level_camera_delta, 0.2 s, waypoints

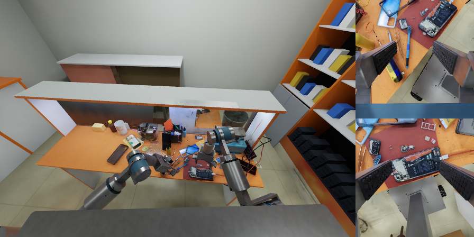R 160 768 369, 5 99 13, 91 0 -41, 82. L -24 742 348, 43 86 29, 55 1 -84, 66. Base. Camera 876, 0 68 73, 100 1 0

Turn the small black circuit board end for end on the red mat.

R500500500500500500501 L500500500500500500502 B509501500
